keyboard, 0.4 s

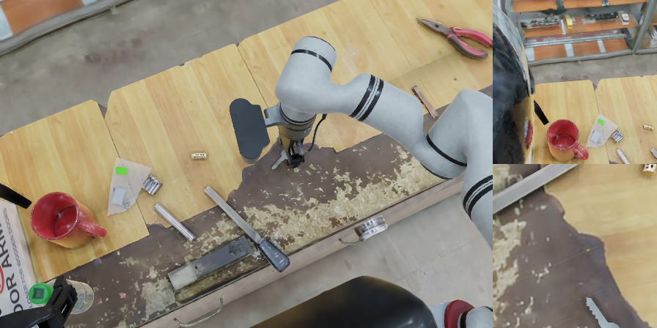R 79 883 301, 0 100 0, -26 0 97, 37. L -216 498 13, -17 82 54, 95 -1 31, 63. Camera 911, 0 95 30, 100 0 0

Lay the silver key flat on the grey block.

R> f8 x1
